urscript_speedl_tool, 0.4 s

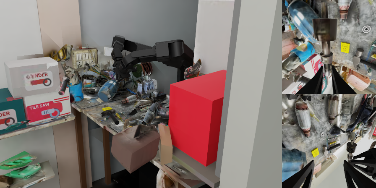R -140 517 1859, 27 73 -63, 39 -68 -62, 55. L -149 522 1705, -41 81 43, 46 59 -67, 15. Camera 740, 0 34 94, 100 0 0

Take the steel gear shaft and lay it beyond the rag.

speedl(in_tool([-0.009, -0.033, -0.016, 1.18, 0.40, 0.28]), a=5) # right
rq_move(114) # right
speedl(in_tool([-0.091, 0.176, -0.015, -0.52, 0.27, 1.18]), a=5) # left
rq_move(255) # left
